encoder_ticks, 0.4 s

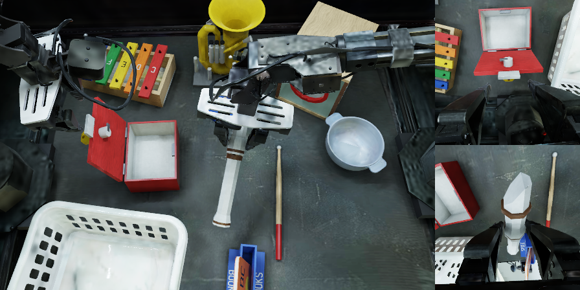R joints -4 15 -4 1 73 99, 17 -18 158, 0 9 -100, -21 -97 -8, 31. L joints 15 -36 36 -2 74 12, 52 253 219, 2 -27 -96, -100 -4 -1, 55. Camera -296 21 770, 45 -1 -89, -2 -100 -1
2001,2214,2002,2057,2883,3173,31,2214,1643,2457,2021,2890,2180,55

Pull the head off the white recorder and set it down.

2157,2078,2104,1804,2897,3441,0,2214,1643,2457,2021,2890,2180,56
